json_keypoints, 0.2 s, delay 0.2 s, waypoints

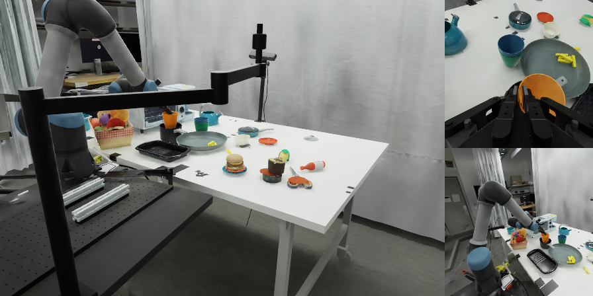R 595 96 144, 42 -52 -74, -70 -71 10, 8. Camera -576 -1071 524, 77 55 -33, 58 -81 0
{"arm": {"points": [544.6, 158.3, 232.4, 605.0, 105.4, 142.2, 585.7, 85.7, 145.0]}}

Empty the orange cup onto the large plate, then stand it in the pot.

{"arm": {"points": [543.1, 160.3, 192.4, 602.1, 102.7, 104.6, 588.1, 88.5, 106.8]}}
